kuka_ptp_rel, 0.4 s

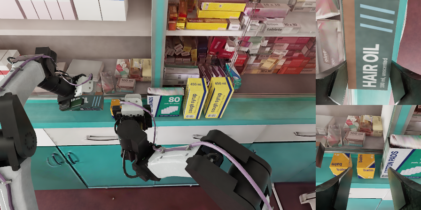R joints 53 122 66 56 52 -2, 422 67 1039, 100 2 -1, 2 -100 5, 61. L joints 9 130 113 -60 30 96, 504 290 983, 28 -47 -84, -96 -5 -29, 65. Camera -8 14 1591, 63 -4 -78, -2 -100 3

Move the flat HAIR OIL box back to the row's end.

R: GRIP(61.9)
L: PTP_REL {A1 0.06, A2 -0.53, A3 -1.07, A4 1.49, A5 -0.13, A6 0.07}
L: GRIP(60.4)
